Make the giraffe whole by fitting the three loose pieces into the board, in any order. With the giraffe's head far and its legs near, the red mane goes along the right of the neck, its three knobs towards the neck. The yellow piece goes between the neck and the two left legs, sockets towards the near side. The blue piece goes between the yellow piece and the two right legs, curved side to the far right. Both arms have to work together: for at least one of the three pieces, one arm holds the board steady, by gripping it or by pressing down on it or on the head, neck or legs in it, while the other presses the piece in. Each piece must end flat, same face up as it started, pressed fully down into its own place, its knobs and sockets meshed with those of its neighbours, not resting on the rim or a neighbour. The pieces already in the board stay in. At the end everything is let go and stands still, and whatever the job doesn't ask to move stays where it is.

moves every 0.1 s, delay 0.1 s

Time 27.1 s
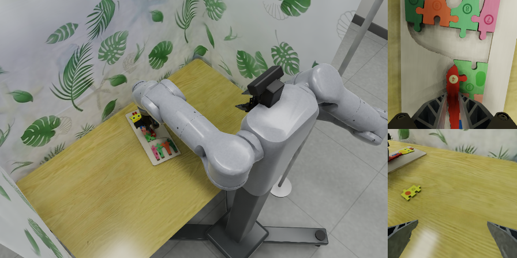C556 R547783482426557536544500590078e650726407 L447807456500600500418500442013e474690404

hold
L499499501
L499499501
L499499501
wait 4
L500500501
L500501502
L501502501
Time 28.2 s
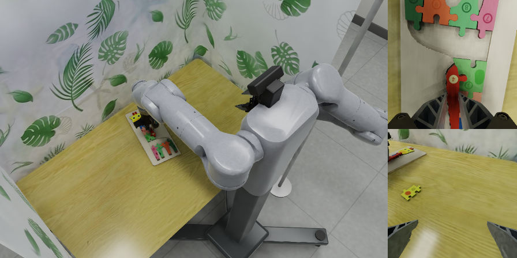C556 R547783482426557536544500590078e650726407 L446807456499600500418500442013e474690404

L502503500
L502502500
L502502500
L502502501
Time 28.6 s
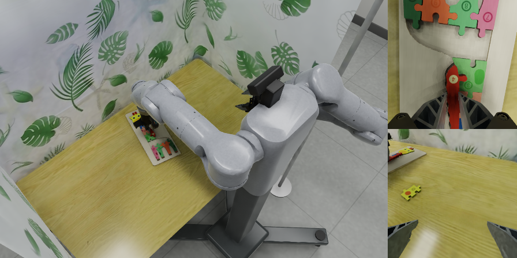C556 R547783482426557536544500590078e650726407 L446807456500600500419500442013e474690404

L502502500
L501502500
L501503499
L501502499
L501502499
L501502499
L501502499
L501502499
L501502499
L501502499
L501502499
L501502499
L501502499
L501502499
L501502499
L501502499
L501500499
L501498499
L501498499
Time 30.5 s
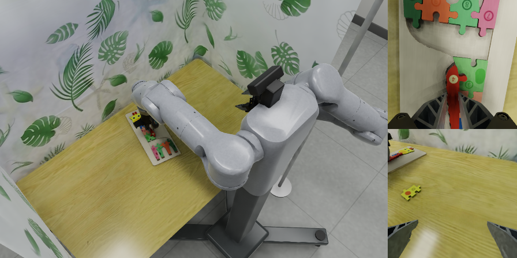C556 R547783482426557536544500590078e650726407 L446808456500600500418500442013e474690404

L500498500
L498498501
L498498501
L498498501
L498498501
L498498501
hold
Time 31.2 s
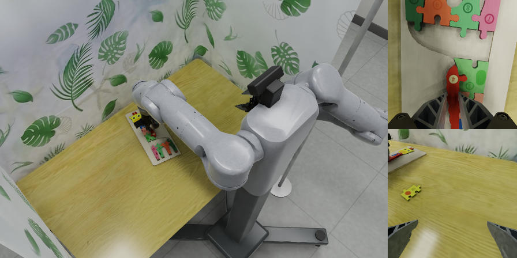C556 R547783482426557536544500590078e650726407 L446807456500600500418500442013e474690404

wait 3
L501501500
L501502500
L501502500
L501502500
L501502500
L501503500
L501502500
L502503499
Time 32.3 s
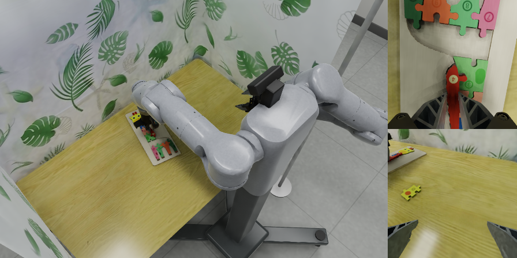C556 R547783482426557536544500590078e650726407 L446807457500600500419500442013e474690404

L502503499
L502502499
L502502499
L502502499
L502502499
L502502499
L502502499
L502502499
L502502499
L502502499
L502502499
L502502499
L502502499
L502500499
L502498499
L502498499
L500498499
L499498501
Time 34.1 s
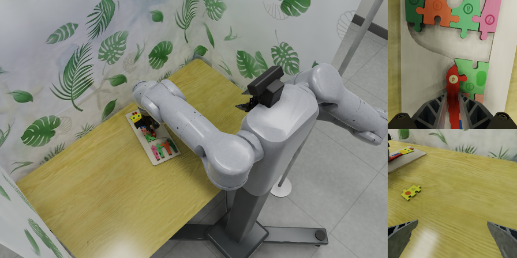C556 R547783482426557536544500590078e650726407 L447808456500600500418500442013e474690404

L499498501
L499498501
L499498501
L499498500
L499499500
hold
